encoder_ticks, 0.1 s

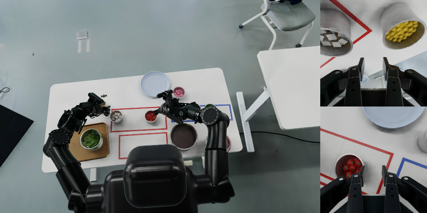R joints 88 -8 -27 62 -34 21 -20, 474 -69 105, 36 23 -90, 33 -94 -11, 36. L joints -76 29 25 -47 87 -14 -26, 527 260 107, 50 -31 -81, 65 75 11, 35. Camera -36 -47 1313, 40 -1 -91, -7 -100 -2
3049,1957,1740,2759,1656,2292,1820,36,1186,2381,2337,1519,3042,1890,1758,35

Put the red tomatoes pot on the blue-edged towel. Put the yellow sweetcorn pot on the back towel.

3045,1981,1745,2739,1663,2297,1816,36,1198,2376,2338,1545,3042,1895,1746,36
